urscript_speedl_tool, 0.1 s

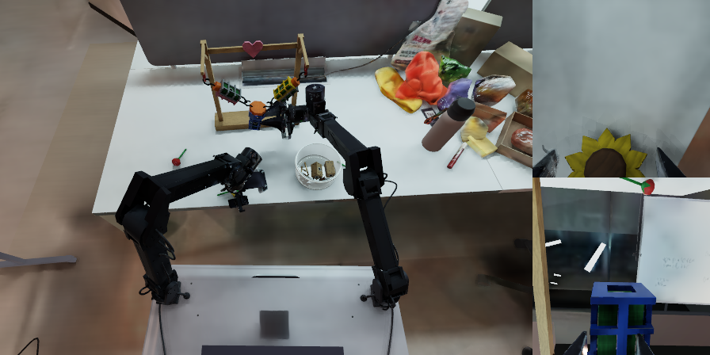R -19 719 624, -99 8 -8, 9 1 -100, 29. L -118 836 416, -13 96 26, 24 29 -93, 60. Camera 865, -1 87 48, 100 1 0

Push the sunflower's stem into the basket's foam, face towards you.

speedl(in_tool([-0.006, -0.004, 0.000, -0.02, 0.00, -0.06]), a=5) # right
rq_move(255) # right
speedl(in_tool([0.000, 0.000, 0.000, 0.00, 0.00, 0.00]), a=5) # left
rq_move(84) # left
